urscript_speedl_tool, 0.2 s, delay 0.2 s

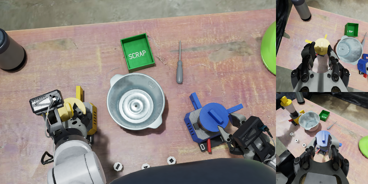R 229 856 107, -61 44 65, 73 1 68, 35. L -184 847 137, -27 71 66, 92 0 38, 37. Camera 1082, 0 98 22, 100 0 0

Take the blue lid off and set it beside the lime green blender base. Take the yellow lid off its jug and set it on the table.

speedl(in_tool([-0.001, 0.001, 0.003, 0.00, 0.00, 0.00]), a=5) # right
rq_move(178) # right
speedl(in_tool([-0.005, -0.003, -0.003, 0.00, -0.03, -0.03]), a=5) # left
rq_move(175) # left
